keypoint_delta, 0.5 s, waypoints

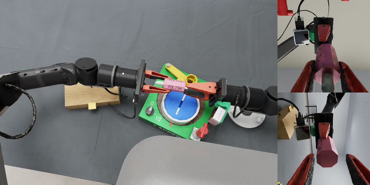R 145 584 207, -99 -1 14, 1 -100 0, 43. L 78 587 220, 99 -1 -16, 16 0 99, 30. Camera 787, 0 95 32, 100 0 0

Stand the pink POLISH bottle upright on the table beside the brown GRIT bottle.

R507500498502508504500499505 L342471535463619529486609556
